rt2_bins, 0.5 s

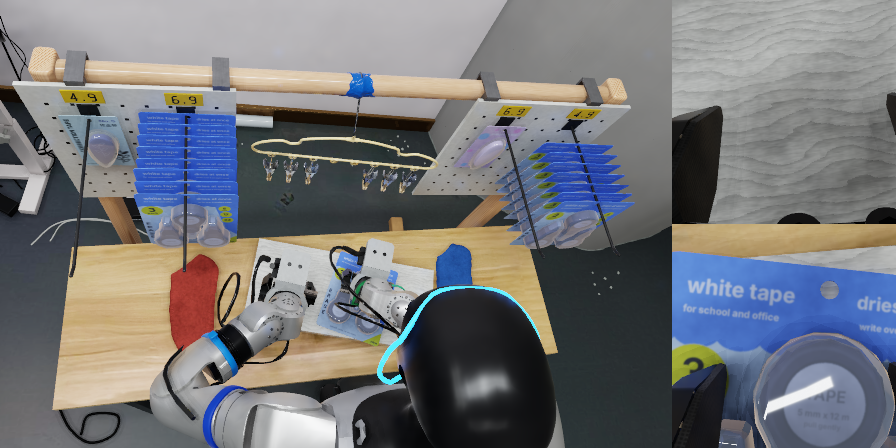R 290 -46 38, 52 -14 -84, -24 -97 1, 59. L 272 103 66, 63 -14 -77, -21 -98 0, 63. Camera -5 194 939, 41 -19 -89, -4 -98 19

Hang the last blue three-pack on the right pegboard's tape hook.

0 128 128 128 129 128 127 165 128 128 128 128 128 128 50
